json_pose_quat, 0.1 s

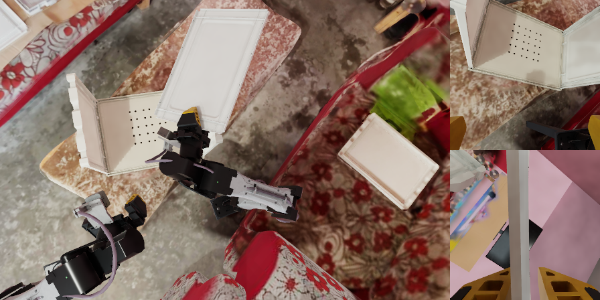R 293 -189 423, 88 -46 -9, 35 51 78, 15. L 134 79 357, 63 -33 -70, 0 -90 43, 93. Camera 97 -22 1249, 9 -24 -97, -36 -91 20
{"right": {"position": [0.293, -0.189, 0.423], "rotation": [0.658, 0.472, 0.569, 0.144], "gripper": 0.015}, "left": {"position": [0.134, 0.079, 0.357], "rotation": [0.207, 0.919, 0.073, 0.328], "gripper": 0.093}}

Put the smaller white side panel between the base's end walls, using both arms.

{"right": {"position": [0.288, -0.157, 0.403], "rotation": [0.662, 0.408, 0.618, 0.116], "gripper": 0.000}, "left": {"rotation": [0.206, 0.919, 0.073, 0.328], "gripper": 0.094}}
